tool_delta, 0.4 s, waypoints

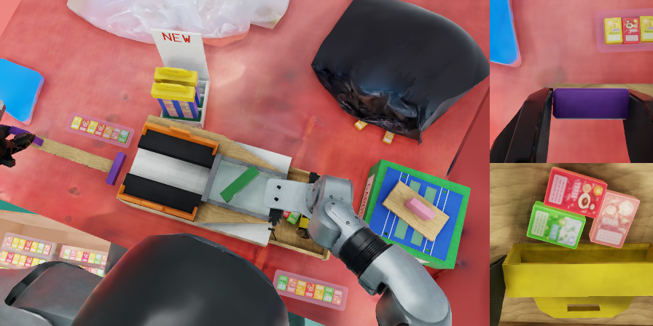R 114 747 98, -8 100 1, 25 1 97, 74. L -397 682 226, 19 81 55, 94 1 -34, 34. Camera 788, 0 97 25, 100 0 0

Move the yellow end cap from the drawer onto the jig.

R502500461500500497490 L467501533499499501490
